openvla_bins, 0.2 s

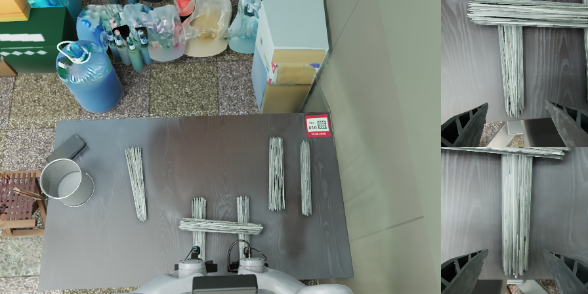R 94 436 1446, 0 18 98, 100 -2 0, 58. L -80 418 1382, 0 13 99, 100 -1 1, 60. Camera 1571, 0 -34 -94

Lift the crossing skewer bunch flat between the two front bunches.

128 128 128 128 128 128 181 119 120 140 131 127 125 188
